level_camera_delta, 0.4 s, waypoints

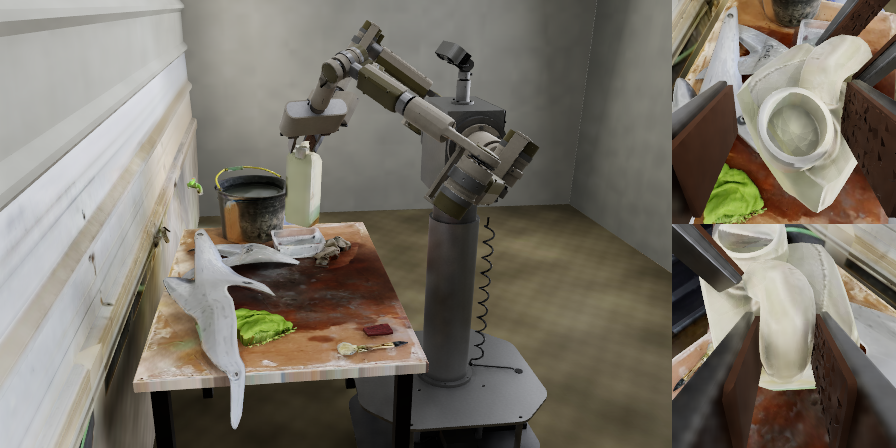R -68 361 1595, -39 69 -61, -83 3 56, 22. L -88 348 1537, -27 69 67, 93 -1 38, 49. Camera 835, 0 34 94, 100 0 0

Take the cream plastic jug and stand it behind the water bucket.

R500500500500500500478 L505487487500500500499
